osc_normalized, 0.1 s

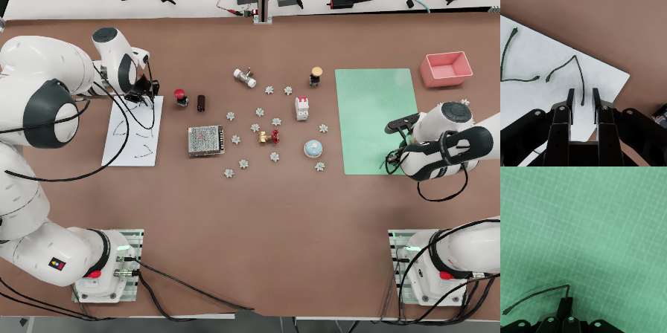R 308 -463 15, -1 0 -100, 33 -94 0, 2. L 561 444 34, 0 0 -100, 40 -91 0, 23. Camera -53 25 1032, 33 3 -94, 0 -100 -3

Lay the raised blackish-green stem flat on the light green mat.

[0.001, 0.001, 0.005, 0.000, 0.004, 0.000, 0.05, 0.000, 0.000, 0.000, 0.000, 0.000, 0.000, 0.51]
